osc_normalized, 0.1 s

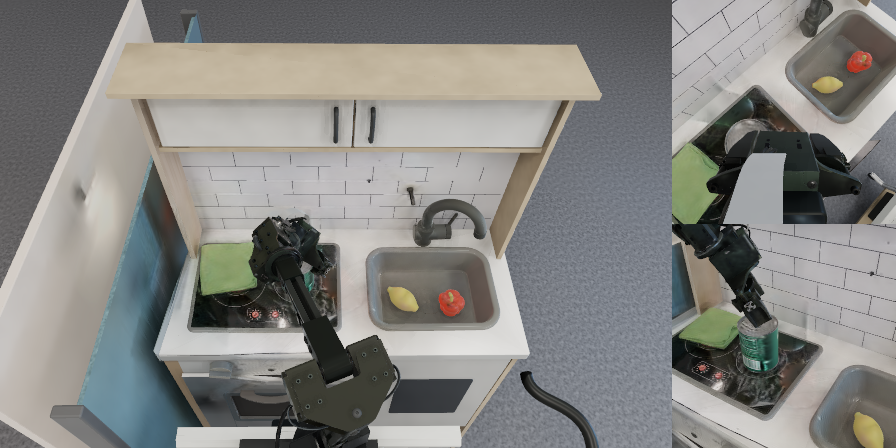R 278 18 154, 35 -36 -86, -72 -69 0, 51. Camera -200 8 857, 61 -4 -79, -5 -100 1

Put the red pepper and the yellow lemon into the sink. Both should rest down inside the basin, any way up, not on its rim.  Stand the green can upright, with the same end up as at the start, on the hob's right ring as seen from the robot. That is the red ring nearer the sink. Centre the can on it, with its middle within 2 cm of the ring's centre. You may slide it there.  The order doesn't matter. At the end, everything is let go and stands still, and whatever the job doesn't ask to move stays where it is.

done
